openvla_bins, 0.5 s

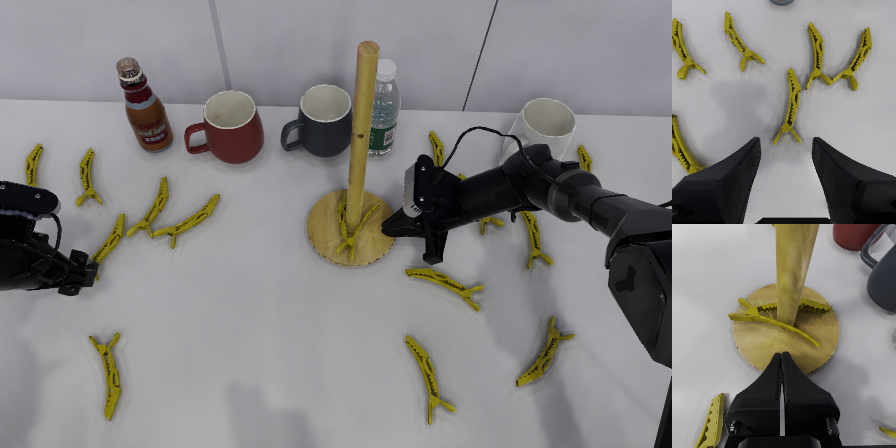R 82 6 790, -73 29 62, 9 -86 50, 0. L -354 54 719, 9 8 99, 97 22 -11, 53. Camera 695, 2 -53 -85

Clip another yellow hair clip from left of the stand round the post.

128 128 128 128 128 128 0 128 133 144 128 128 125 140
